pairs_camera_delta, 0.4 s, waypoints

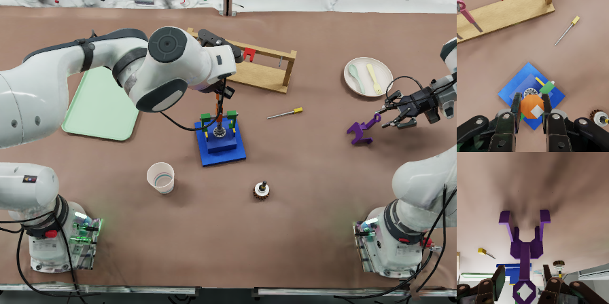R 540 -115 1168, -82 40 41, 23 88 -42, 48. L -24 -175 930, 24 4 97, 82 53 -23, 22. Camera 1100, 2 -44 -90

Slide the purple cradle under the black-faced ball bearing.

R: position x=+1 y=+0 z=+3 rotation rx=+0.2 ry=+0.1 rz=+0.0 grip=+1 | L: position x=-2 y=-14 z=-1 rotation rx=+1.6 ry=+0.6 rz=-2.7 grip=-22
